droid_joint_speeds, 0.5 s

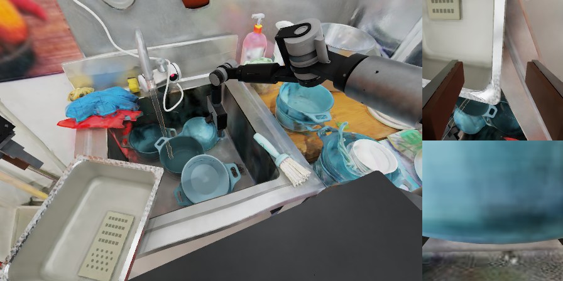R joints -13 92 -31 -25 110 67 -60, 716 -295 28, -1 -4 -100, 100 -5 0, 74. L joints -9 63 -18 -98 -117 96 133, 481 254 401, -20 -29 -94, 49 80 -35, 41. Torso joints 476. Base. Head -22 53. Camera 130 -22 772, 56 -23 -79, -37 -93 1

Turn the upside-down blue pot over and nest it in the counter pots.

[0.05, -0.15, 0.01, -0.17, 0.02, -0.06, -0.14, 0.00, 0.00, 0.00, 0.00, 0.00, 0.00, 0.00, 0.00, 0.46, 0.000, 0.000, 0.000, 0.002, 0.00, 0.00]
